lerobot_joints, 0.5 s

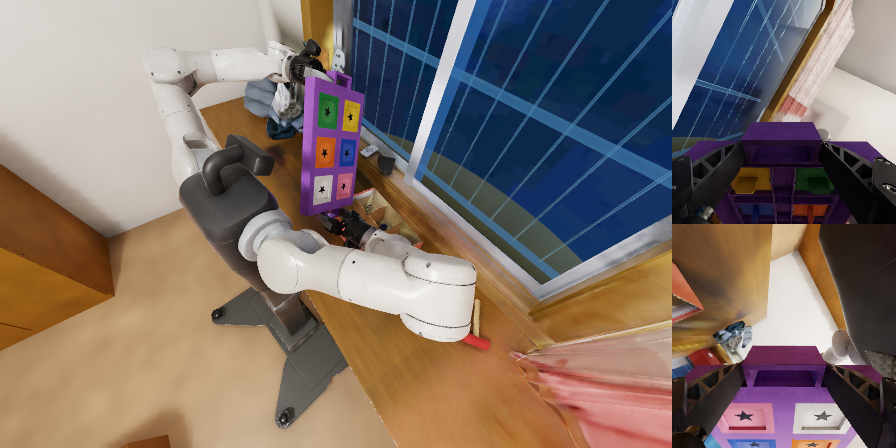R joints 57 -29 -99 -127 -78 25 -56, 231 -70 284, -4 100 -8, -87 1 50, 82. L joints -63 -36 58 -97 -138 20 -61, 400 60 577, 4 -100 7, -86 0 50, 76. Camera -110 -435 913, 41 40 -82, 70 -71 0
{"right_j1.pos": 57.3, "right_j2.pos": -29.0, "right_j3.pos": -99.0, "right_j4.pos": -127.1, "right_j5.pos": -77.5, "right_j6.pos": 24.7, "right_j7.pos": -56.3, "right_grip.pos": 99, "left_j1.pos": -62.9, "left_j2.pos": -36.4, "left_j3.pos": 57.8, "left_j4.pos": -97.4, "left_j5.pos": -138.2, "left_j6.pos": 20.2, "left_j7.pos": -61.0, "left_grip.pos": 92}

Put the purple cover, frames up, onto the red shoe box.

{"right_j1.pos": 56.9, "right_j2.pos": -29.3, "right_j3.pos": -97.4, "right_j4.pos": -127.0, "right_j5.pos": -76.7, "right_j6.pos": 23.7, "right_j7.pos": -56.3, "right_grip.pos": 43, "left_j1.pos": -62.9, "left_j2.pos": -36.4, "left_j3.pos": 57.8, "left_j4.pos": -97.2, "left_j5.pos": -138.4, "left_j6.pos": 20.2, "left_j7.pos": -60.9, "left_grip.pos": 43}
